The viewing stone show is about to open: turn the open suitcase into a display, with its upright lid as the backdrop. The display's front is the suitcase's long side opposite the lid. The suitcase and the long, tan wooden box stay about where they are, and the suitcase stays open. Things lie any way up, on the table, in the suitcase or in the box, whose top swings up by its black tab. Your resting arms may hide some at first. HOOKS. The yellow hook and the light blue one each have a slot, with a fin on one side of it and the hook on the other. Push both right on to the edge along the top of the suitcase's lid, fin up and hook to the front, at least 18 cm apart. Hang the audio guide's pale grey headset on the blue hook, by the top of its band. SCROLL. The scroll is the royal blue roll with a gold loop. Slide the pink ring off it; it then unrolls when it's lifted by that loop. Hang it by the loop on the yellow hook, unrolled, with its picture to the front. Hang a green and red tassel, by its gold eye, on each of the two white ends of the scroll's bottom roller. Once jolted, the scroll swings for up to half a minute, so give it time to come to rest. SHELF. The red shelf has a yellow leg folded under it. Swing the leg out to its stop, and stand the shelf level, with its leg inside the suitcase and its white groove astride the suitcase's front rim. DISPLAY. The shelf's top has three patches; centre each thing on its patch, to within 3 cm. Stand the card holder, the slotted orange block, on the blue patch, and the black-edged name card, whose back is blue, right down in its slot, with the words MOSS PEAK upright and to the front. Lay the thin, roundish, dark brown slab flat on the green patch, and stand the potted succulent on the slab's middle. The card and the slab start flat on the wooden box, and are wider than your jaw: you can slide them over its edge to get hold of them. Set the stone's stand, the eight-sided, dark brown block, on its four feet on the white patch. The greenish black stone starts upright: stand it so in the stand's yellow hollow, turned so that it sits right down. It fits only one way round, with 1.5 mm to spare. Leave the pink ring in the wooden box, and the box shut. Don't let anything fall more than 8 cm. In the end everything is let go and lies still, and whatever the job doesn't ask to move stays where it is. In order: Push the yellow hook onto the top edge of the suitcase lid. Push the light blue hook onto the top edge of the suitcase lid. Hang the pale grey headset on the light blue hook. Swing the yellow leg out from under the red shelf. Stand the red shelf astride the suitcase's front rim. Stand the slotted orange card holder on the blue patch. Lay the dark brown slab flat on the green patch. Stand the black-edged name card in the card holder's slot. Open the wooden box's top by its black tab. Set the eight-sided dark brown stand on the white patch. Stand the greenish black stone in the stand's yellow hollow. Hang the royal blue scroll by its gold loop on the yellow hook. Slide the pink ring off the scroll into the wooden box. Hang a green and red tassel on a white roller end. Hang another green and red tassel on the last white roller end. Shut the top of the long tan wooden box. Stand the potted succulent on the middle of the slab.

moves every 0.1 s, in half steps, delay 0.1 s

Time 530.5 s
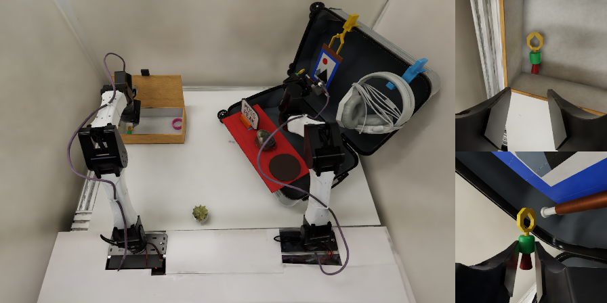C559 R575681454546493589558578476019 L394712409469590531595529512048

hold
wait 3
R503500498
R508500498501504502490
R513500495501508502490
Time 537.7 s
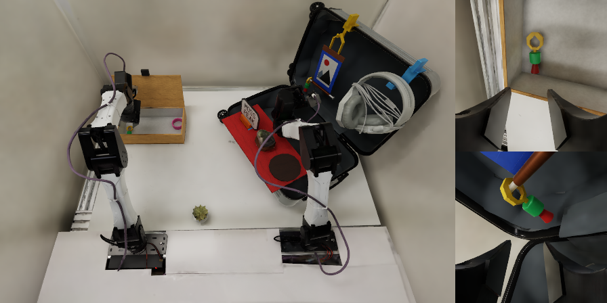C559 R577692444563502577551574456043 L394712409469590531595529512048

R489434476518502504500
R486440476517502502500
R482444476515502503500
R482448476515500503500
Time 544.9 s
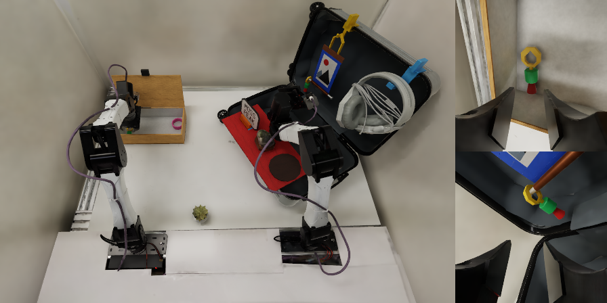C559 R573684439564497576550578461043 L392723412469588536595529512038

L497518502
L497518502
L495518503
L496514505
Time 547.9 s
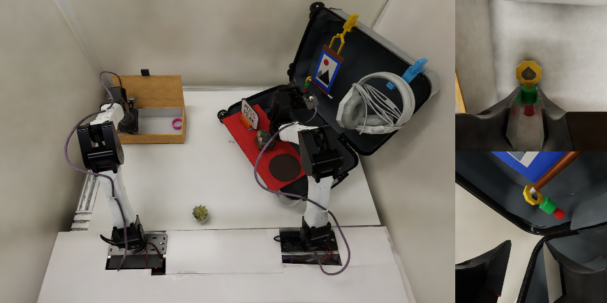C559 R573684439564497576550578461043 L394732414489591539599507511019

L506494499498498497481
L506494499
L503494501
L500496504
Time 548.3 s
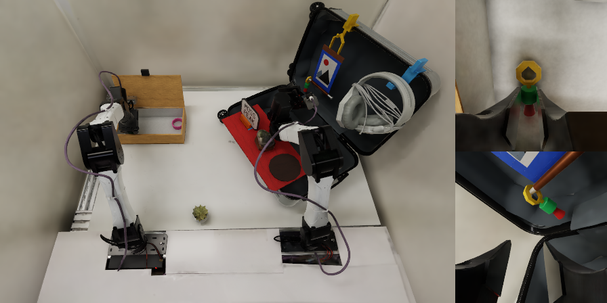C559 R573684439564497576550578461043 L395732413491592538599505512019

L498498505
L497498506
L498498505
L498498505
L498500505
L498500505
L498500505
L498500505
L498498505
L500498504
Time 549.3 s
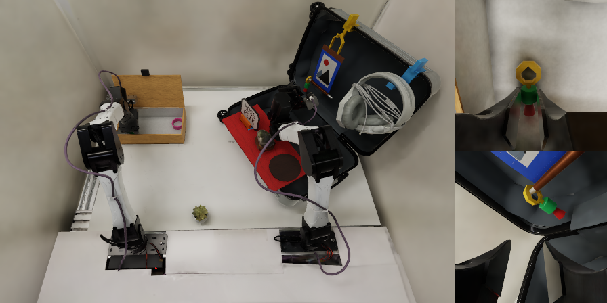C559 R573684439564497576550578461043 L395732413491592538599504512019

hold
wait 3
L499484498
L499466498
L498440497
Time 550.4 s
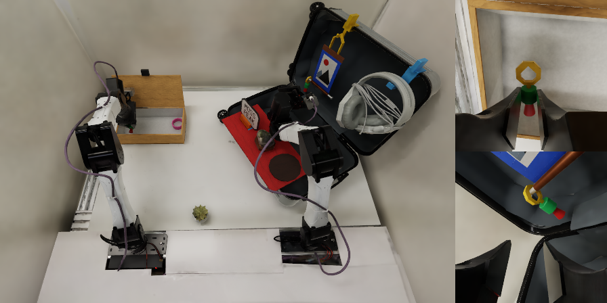C559 R573684439564497576550578461043 L394721417490591541599505513019

L532394468498502501490
L555402460501502502490
L570406453504502502490
L579412453506502503490
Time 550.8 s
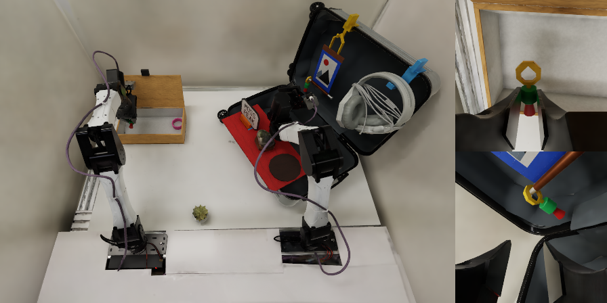C559 R573684439564497576550578461043 L400710416491591541599506509019

L584434446
L583460439499500503490
L581476436
L553484447
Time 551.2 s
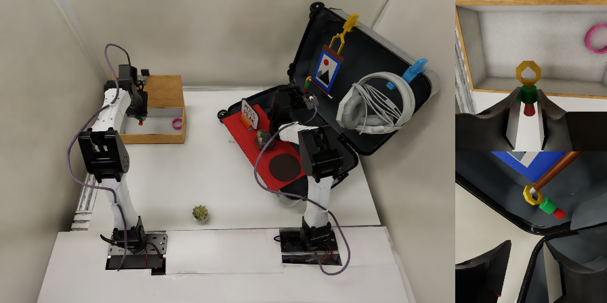C559 R573684439564497576550578461043 L415703411491590543600507505019

L549484449501496502490
L554486444
L560488436501498502490
L550482454
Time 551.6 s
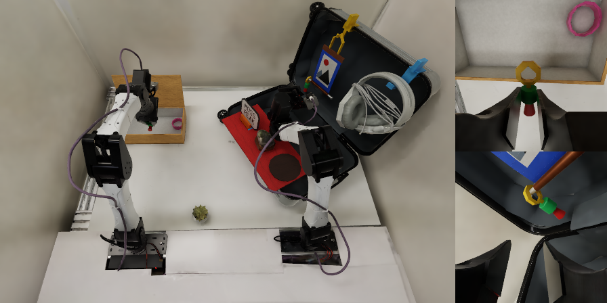C559 R573684439564497576550578461043 L425704404491591541600508504019

L557484459506500499490
L554492453506498499490
L557500442506496499490
L544496452506496499490
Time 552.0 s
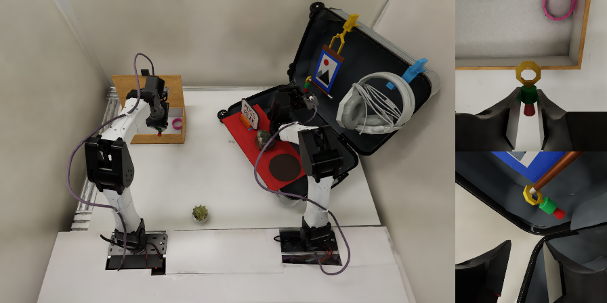C559 R573684439564497576550578461043 L435705398493591541600508500019

L548496455508498498490
L548500455507498496490
L554510444505498497490
L541504454505496497490
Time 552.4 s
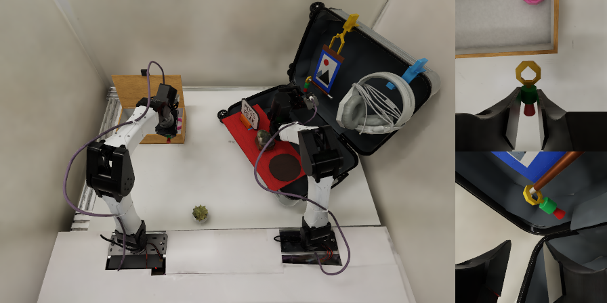C559 R573684439564497576550578461043 L445707391495590542600507497019

L544508452507498496490
L541514451506498494490
L545522442504498495490
L535514453504496495490
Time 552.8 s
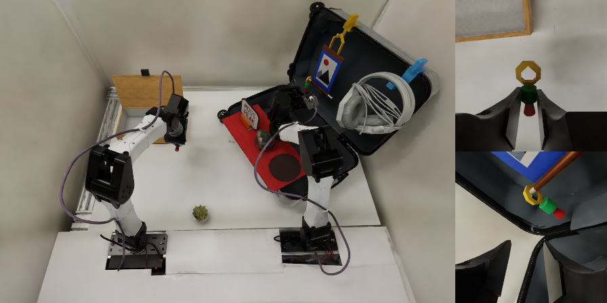C559 R573684439564497576550578461043 L453711384498591542600505494019

L538518453504498495490
L534524451503496494490
L533532445503496494490
L526524453502496495490
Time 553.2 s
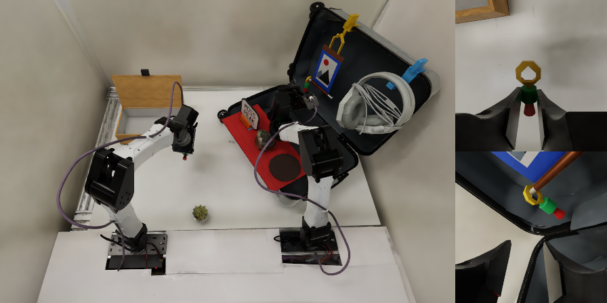C559 R573684439564497576550578461043 L461717377500591541600503492019

L522522458504496495490
L516516468504494495490
L509518467502494496490
L506514469502494496490
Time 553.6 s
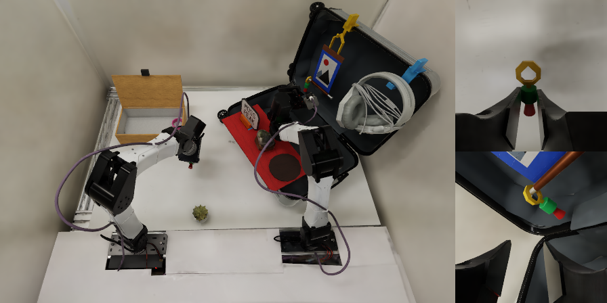C559 R573684439564497576550578461043 L466721371503591540600501490019

L503510473
L500508475502496499490
L500504479
L496504481
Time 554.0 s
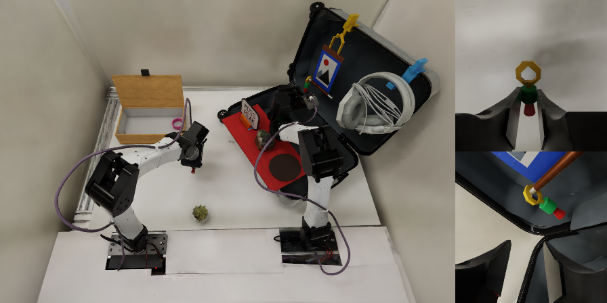C559 R573684439564497576550578461043 L469724368504591540599500490019

L494508478502496499490
L493510476
L491506480
L492498486
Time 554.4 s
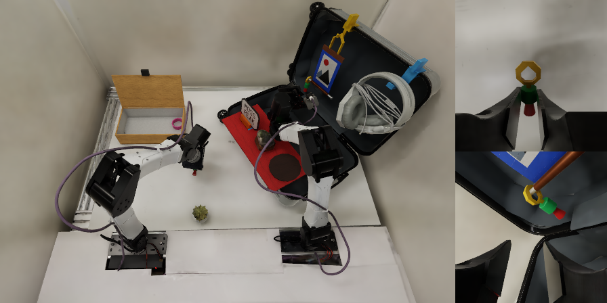C559 R573684439564497576550578461043 L470726367504592540600500490019

L490496490
L489496488
L486496487
L486496487
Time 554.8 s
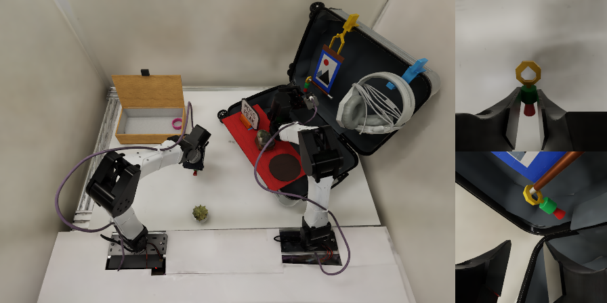C559 R573684439564497576550578461043 L470726367505591540600499491019

L487496489
L493496495
L495500496
L496504498
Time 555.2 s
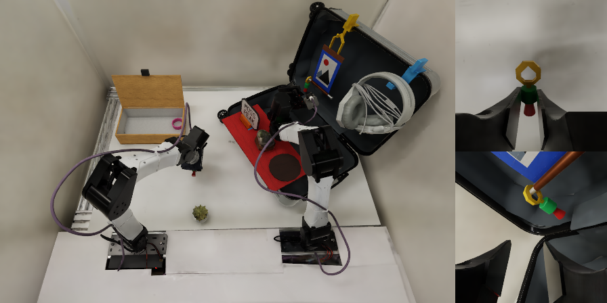C559 R573684439564497576550578461043 L469725366504591542600499492019

L496504498
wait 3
L501504497498502505490
L499508498499502510490
L499512498499502519490
L498516501500500525490
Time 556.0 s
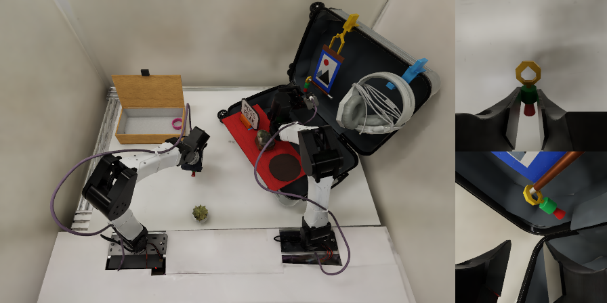C559 R573684439564497576550578461043 L468725365502591542600502492019

L498520505501500530490
L500518512503498530490
L496516514505498525490
L495514512505496520490
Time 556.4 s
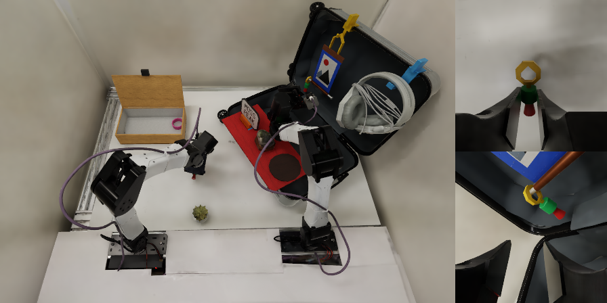C559 R573684439564497576550578461043 L469728364491590542598515489019

L494510510503496514490
L494512510503496510490
L499514510501496506490
L500516509
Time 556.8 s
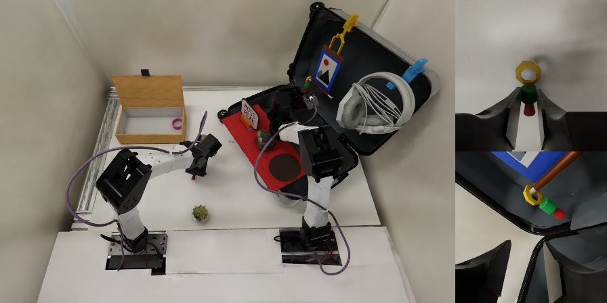C559 R573684439564497576550578461043 L468729364486589544597520490019

L499522507
L501524506
L501524506
L498528504
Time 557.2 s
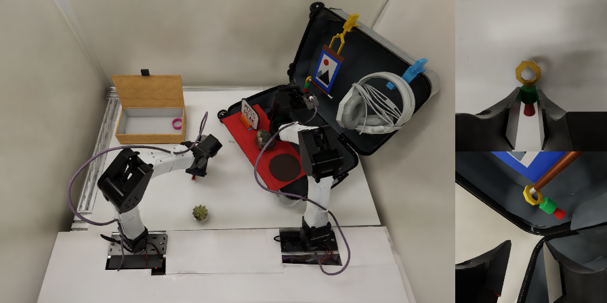C559 R573684439564497576550578461043 L468731365486589544597520490020

L496532500
L496532500
L497532499
L497532499
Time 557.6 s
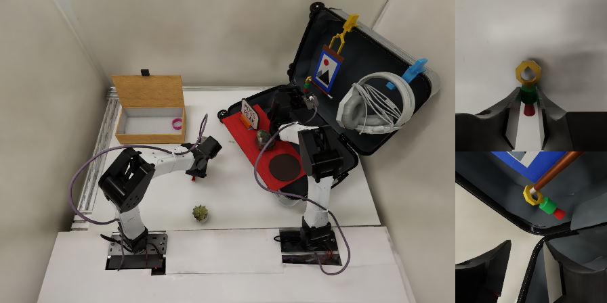C559 R573684439564497576550578461043 L468733364485589543597521490020

L498530501
L496534500
L500500500500500500490
hold
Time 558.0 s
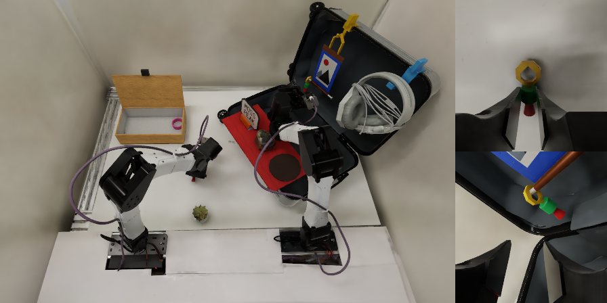C559 R573684439564497576550578461043 L468733364485588545597522490020

L500500500
hold
L500500500500500500540
L500500500500500500540
L500500500500500500538
L502506496496500498505
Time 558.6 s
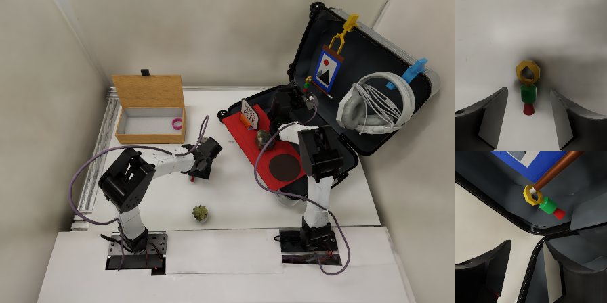C559 R573684439564497576550578461043 L467733364484588546597523491059

L502506496
L504506495
L502506496
L502506496
L502498499
L499488503
L498478505495498498500
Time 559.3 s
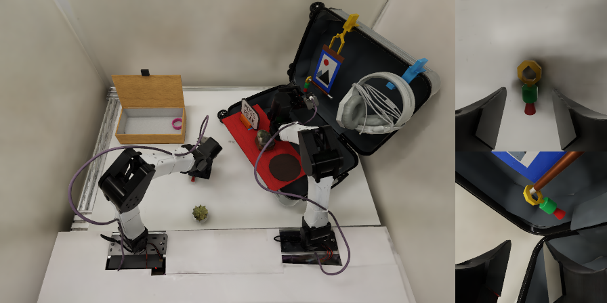C559 R573684439564497576550578461043 L467733364484588545597523491060

L499466507494498497500
L499460514485498494500
L497458523476496490500
L495464524466496489500
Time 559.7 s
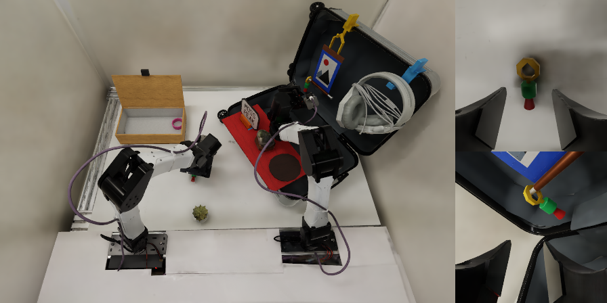C559 R573684439564497576550578461043 L468729365488591540598517491060

L494476517457498490500
L491488505451500491500
L492490498447502488500
L492486498447502488500
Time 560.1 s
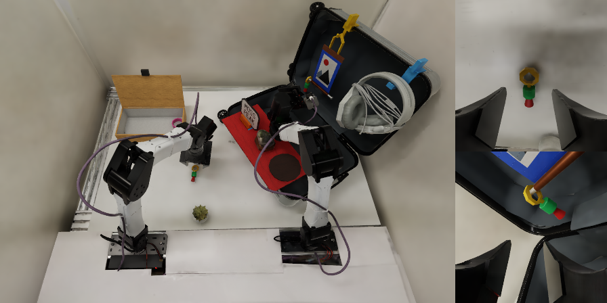C559 R573684439564497576550578461043 L469726371494597522600507494060

L492484498448504486500
L492486491460504490500
L492490482472506495500
L492492474484508500500
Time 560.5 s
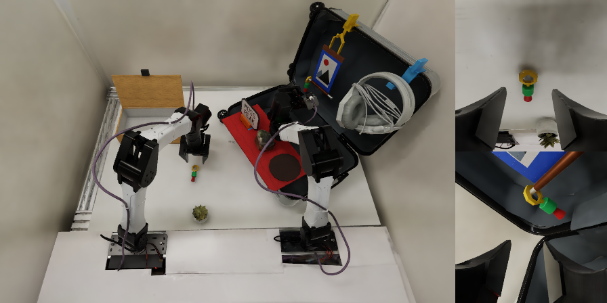C559 R573684439564497576550578461043 L468725373501600504600499496060

L495492482489508501500
L496492493495506503500
L495492496497506502500
L497494499
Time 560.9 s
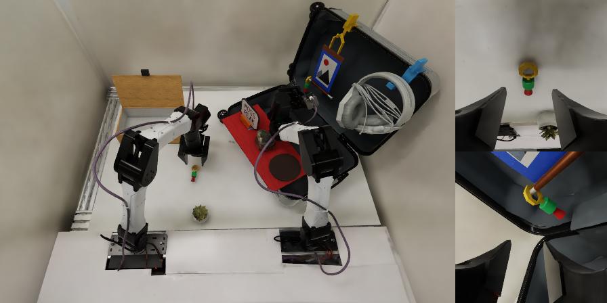C559 R573684439564497576550578461043 L468724371501600500600499494060

hold
hold
hold
hold
